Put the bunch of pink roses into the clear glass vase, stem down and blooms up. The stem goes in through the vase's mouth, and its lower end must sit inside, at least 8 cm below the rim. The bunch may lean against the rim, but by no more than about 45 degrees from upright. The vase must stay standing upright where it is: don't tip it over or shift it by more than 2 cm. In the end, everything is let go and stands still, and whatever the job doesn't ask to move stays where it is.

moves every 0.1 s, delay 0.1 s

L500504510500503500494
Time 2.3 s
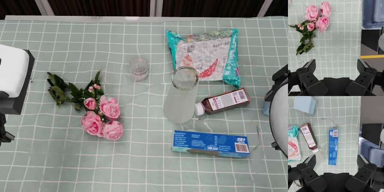C566 R562621287498600501495501400085e559537168 L439620291500600500494500400085e434537174

L501508520500506501494
L501518536500509501490
L502523543500512502493
L501531550501515502489
L502534553501516502493
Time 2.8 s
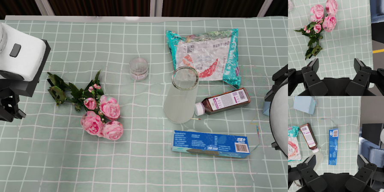C566 R562621287498600501495501400085e559537168 L440628306497600501477500403071e434532190

L501539554501516502490
L500541552500517502494
L501540545501516502490
L500537539501514502494
L500531529501511502490
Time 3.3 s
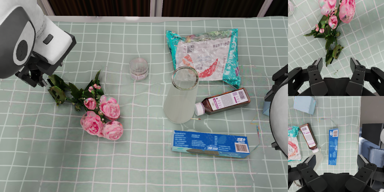C566 R562621287498600501495501400085e559537168 L441650331495600504449500414056e436531224

L499527522500509501494
L499518514500505501490
L498513509500502500494
L499505504500500500494
L499502501
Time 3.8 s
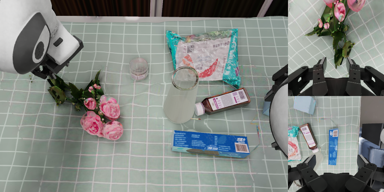C566 R562621287498600501495501400085e559537168 L441660340494600505440500420041e437535238

hold
hold
L499515501
L499530502
L499532503
L498530503
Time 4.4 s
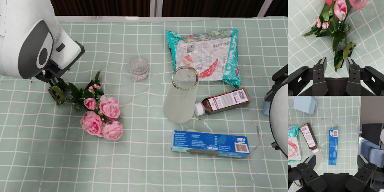C566 R562621287498600501495501400085e559537168 L441668340494600504440500420041e437537242

L497527503
L497527502
L498526503
L498518503
L498517502
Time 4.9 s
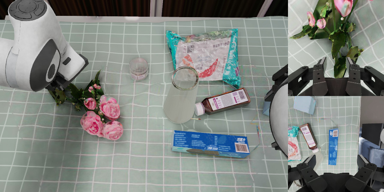C566 R562621287498600501495501400085e559537168 L440682341494600504440500420041e438542252

L499514501
L499511502
L498508502
L498509501
L499509501
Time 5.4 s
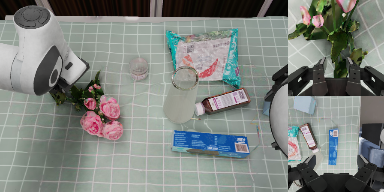C566 R562621287498600501495501400085e559537168 L440688341494600504440500420041e438545256

L500505501
L499505501
L499506501
L499508501
L499505501
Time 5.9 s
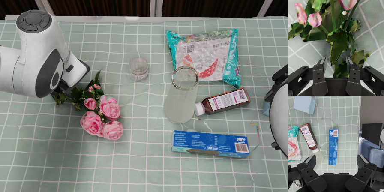C566 R562621287498600501495501400085e559537168 L439691341494600504440500420041e438547258

hold
hold
hold
hold
L500500500500500500460
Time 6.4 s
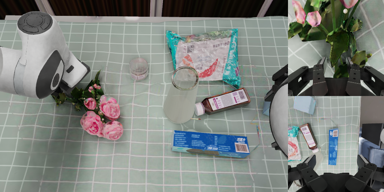C566 R562621287498600501495501400085e559537168 L439692341494600504440500420041e438547259

L500500500500500500460
L500500500500500500463
L500500500500500500473
L500500500500500500482
L500500500500500500492
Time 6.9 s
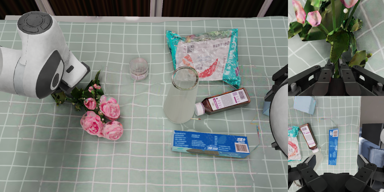C566 R562621287498600501495501400085e559537168 L439692342494600505440500420007e438547259

L500500500500500500494
L500500500500500500494
L500500500500500500494
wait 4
L501490500
L501480500
L504464499497500497494
L506456497495500494494
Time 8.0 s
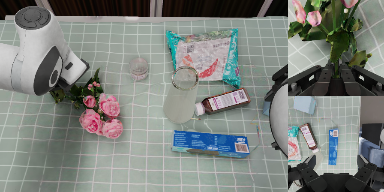C566 R562621287498600501495501400085e559537168 L440686342494600504440500420006e438545255

L512448497491500489494
L517444496489500487494
L525444496489500486494
L527446496489499486494
L533451493489500486494
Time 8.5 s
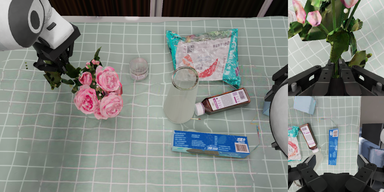C566 R562621287498600501495501400085e559537168 L447658340513598487441497419006e435537243

L535451494489500486494
L541454493489499486494
L544456493489499486494
L547462493490500487494
L550465493489500487494
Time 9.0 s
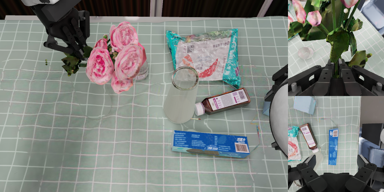C566 R562621287498600501495501400085e559537168 L467634335536588468441495419006e436537242

L553470492489499486494
L555472492489499486494
L556477491490499486494
L559479491490500487494
L559485491489499487494
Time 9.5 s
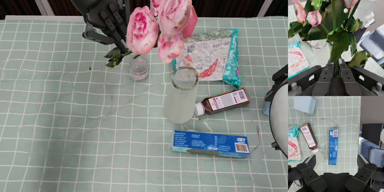C566 R562621287498600501495501400085e559537168 L495619329555569453441493420006e438539247

L560488491489499486494
L555493492491499487494
L550495493491499489494
L541497495493499491494
L534499497495499492494
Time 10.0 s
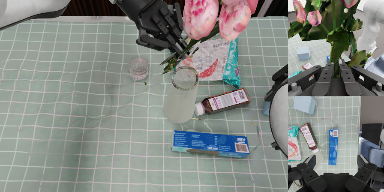C566 R562621287498600501495501400085e559537168 L523615324568546443440490421006e441544254

L522499498497499494494
L516498499498500496494
L507499500
L504499501
L502498501
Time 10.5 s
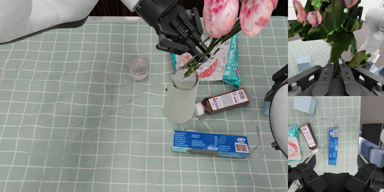C566 R562621287498600501495501400085e559537168 L531616322571539441439490421006e443546257

L502498501
L502498501
L502499501
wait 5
L497515501
L495529502499499499494
L495531502
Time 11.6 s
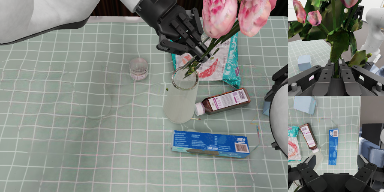C566 R562621287498600501495501400085e559537168 L531618323571538441440491421006e443547258

L495526502
L495520502
L494522501
L496516500
L497510500
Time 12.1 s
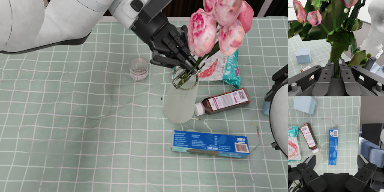C566 R562621287498600501495501400085e559537168 L529632324572537441440490420006e443551263

L497509500
L496512500
L497511500
L498506500
L498504500
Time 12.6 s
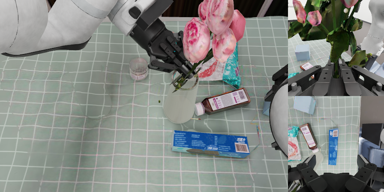C566 R562621287498600501495501400085e559537168 L528637324572537441440490420006e443553265

L498507500
L497509500
L498508500
L498503500
hold
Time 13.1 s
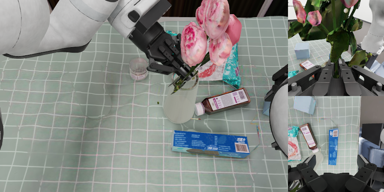C566 R562621287498600501495501400085e559537168 L527640324572537441440490420006e443554266

hold
hold
L499500499500500500528
L499500499500500500528
L500500499500500500526
L500500499500500500516
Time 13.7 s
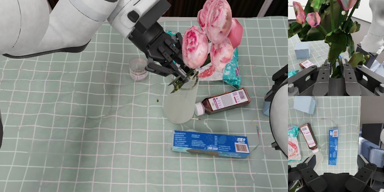C566 R562621287498600501495501400085e559537168 L527640324572537441440490420022e443554266

L500500500500500500507
hold
hold
hold
hold
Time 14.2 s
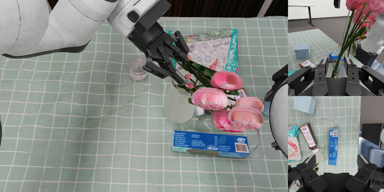C566 R562621287498600501495501400085e559537168 L527640324572537441440490420034e442554266

hold
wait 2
L494499505
L487498509
L481495514
L480495514
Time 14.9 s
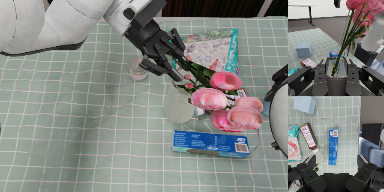C566 R562621287498600501495501400085e559537168 L524639327572537442441491420034e441555267

L478494517500501500522
L474493520500501500522
L471490522500501500539
L472490521500500500530
L480492516499500500529
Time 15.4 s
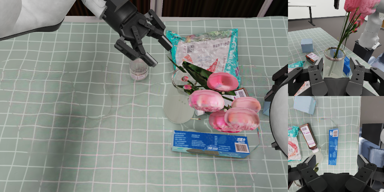C566 R562621287498600501495501400085e559537168 L510636337572537442440491420060e437558270

L486493511499501500520
L494497505500501500511
L498499502
hold
hold
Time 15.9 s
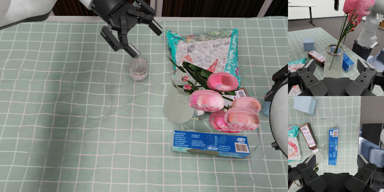C566 R562621287498600501495501400085e559537168 L505634341572537441440491420085e435561272

hold
hold
hold
hold
hold
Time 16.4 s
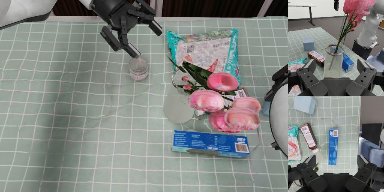C566 R562621287498600501495501400085e559537168 L505634341572537441440491420085e435561272

hold
hold
hold
hold
hold
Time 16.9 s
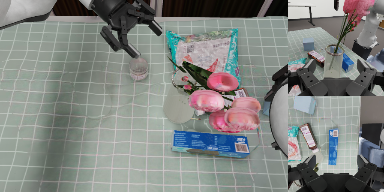C566 R562621287498600501495501400085e559537168 L505634341572537441440491420085e435561272

done
